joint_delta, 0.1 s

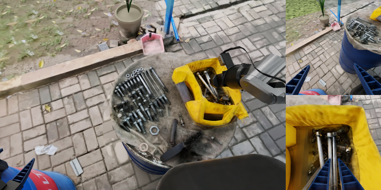R joints -50 -76 48 -94 113 -56 118, 502 -338 43, 47 5 -88, 12 -99 1, 17. L joints 33 39 70 -130 -73 -81 -56, 245 410 211, 76 -31 -58, -39 -92 -1, 101. Camera 139 51 732, 44 -6 -89, -14 -99 0

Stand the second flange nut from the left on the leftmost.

R488486491489483482498501 L490512469477473518472500
